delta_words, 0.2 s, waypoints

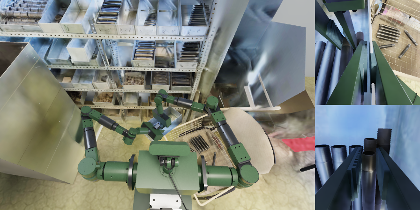R 41 1204 568, 15 96 -23, 64 -27 -72, 16. L 29 1163 523, 64 70 32, 62 -22 -75, 3. Camera 1463, 0 84 54, 100 1 0

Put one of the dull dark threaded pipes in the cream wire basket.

R right 5 up 8 away 7 tipaway 0 close 16 L right 1 up 2 near 1 tipaway 0 close 3
